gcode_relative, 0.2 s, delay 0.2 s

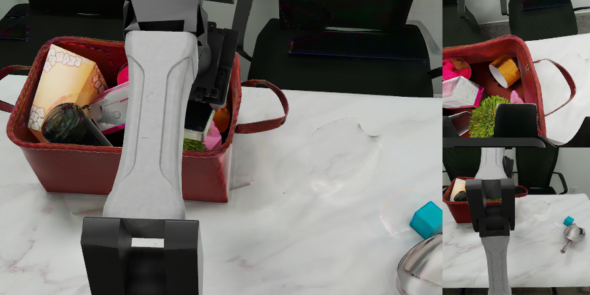R 456 -153 239, 51 -29 -81, -48 -88 1, 49. Camera -90 -47 805, 62 -16 -77, -25 -97 0

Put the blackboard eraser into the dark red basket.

G91 G1 X1.6 Y3.8 Z-0.3 A0.3 B0.0 C0.7 S5.9
